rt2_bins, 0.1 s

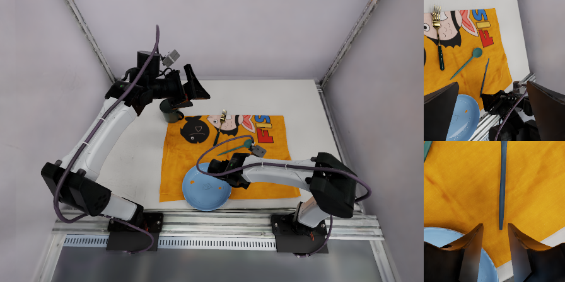R 175 -97 59, 50 -32 -80, -56 -83 -3, 34. L 349 75 319, 51 -70 -50, -23 -67 70, 89. Camera -111 16 850, 49 1 -87, 2 -100 0

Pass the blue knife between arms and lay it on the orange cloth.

0 128 128 127 128 127 127 161 128 128 128 128 128 128 0
